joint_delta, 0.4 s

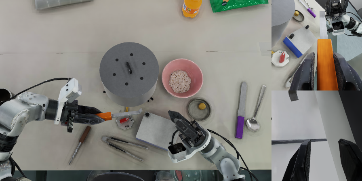R joints -10 -51 14 -9 -65 -29 -56, 248 -99 219, 38 75 55, -59 -26 77, 36. L joints -45 80 -14 -7 -89 67 -53, 230 91 207, 1 -93 -37, -73 -26 63, 20. Camera 93 -16 923, 29 3 -96, 10 -99 0

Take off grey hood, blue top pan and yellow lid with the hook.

R557496439479687524586501 L426507476530659445454480
